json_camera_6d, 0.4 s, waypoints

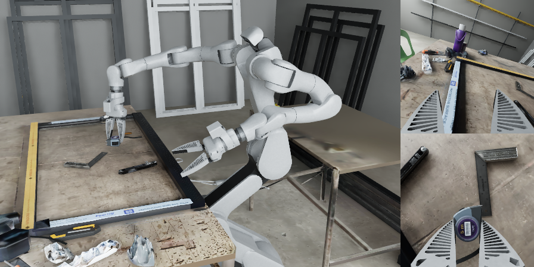R -430 27 2123, -5 98 18, -96 -9 27, 56. L -80 110 1579, -91 42 -2, -29 -60 75, 119. Base. Camera 832, 0 -94 -34
{"right": {"position": [-0.430, 0.027, 2.123], "rotation": [-0.287, 0.157, -0.945, -0.957, -0.094, 0.275], "gripper": 0.056}, "left": {"position": [-0.080, 0.110, 1.579], "rotation": [-0.301, -0.684, -0.664, -0.292, -0.597, 0.747], "gripper": 0.119}, "base": [0.000, 0.000, 0.000]}

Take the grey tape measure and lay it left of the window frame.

{"right": {"position": [-0.432, 0.015, 2.121], "rotation": [-0.289, 0.159, -0.944, -0.956, -0.101, 0.276], "gripper": 0.016}, "left": {"position": [-0.080, 0.109, 1.579], "rotation": [-0.301, -0.684, -0.664, -0.292, -0.597, 0.747], "gripper": 0.119}, "base": [0.000, 0.000, 0.000]}
